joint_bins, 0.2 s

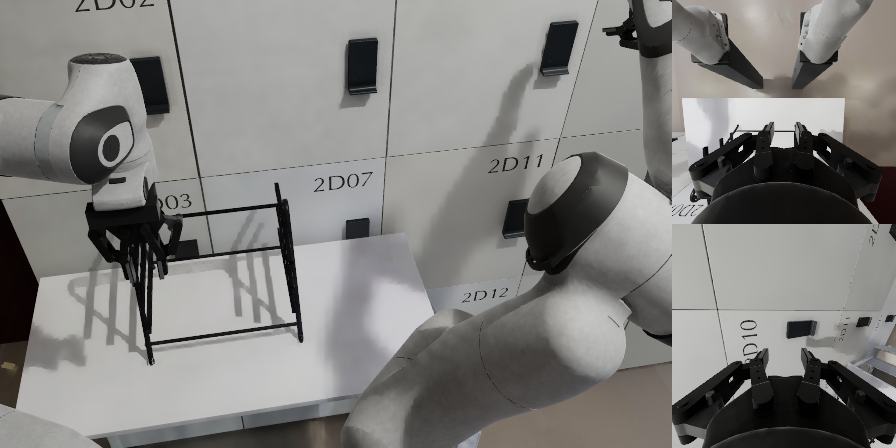R joints 43 -32 -78 -102 18 136 -17, 503 -690 568, 86 12 -50, -49 -7 -87, 51. L joints -29 -33 4 -145 -2 103 110, 296 97 319, -16 1 -99, 0 100 1, 36. Camera -447 -60 1063, 72 -13 -68, -18 -98 0

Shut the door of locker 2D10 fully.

done
